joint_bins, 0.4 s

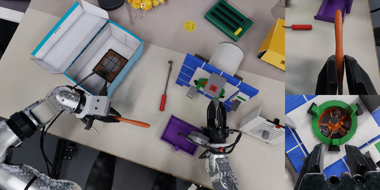R joints -29 -51 46 4 -14 -8 -37, 379 -119 107, 87 39 29, -7 -49 87, 31. L joints -35 95 -40 -15 -60 6 -58, 237 133 93, 13 -78 -61, -99 -16 0, 12. Camera 140 12 807, 25 11 -96, 39 -92 0

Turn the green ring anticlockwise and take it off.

121 133 128 134 129 128 131 91 128 128 128 128 128 128 128 0
